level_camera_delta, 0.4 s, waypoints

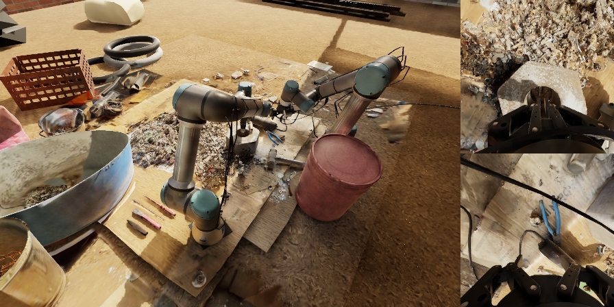R 318 928 1336, -5 93 36, -99 1 -16, 88. L 77 945 1209, 0 100 -1, 3 1 100, 13. Camera 1042, 0 68 73, 100 0 0

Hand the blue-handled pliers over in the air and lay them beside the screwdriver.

R500500500 L500442500501500500540
